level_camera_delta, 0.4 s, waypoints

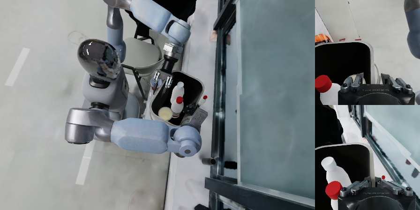R 262 734 252, 37 65 67, 87 1 -49, 8. L 78 751 298, -26 61 -75, -85 22 48, 42. Camera 1860, 9 95 31, 100 -10 0

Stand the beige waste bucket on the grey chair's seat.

R500500500500500500492 L500501500500500500458
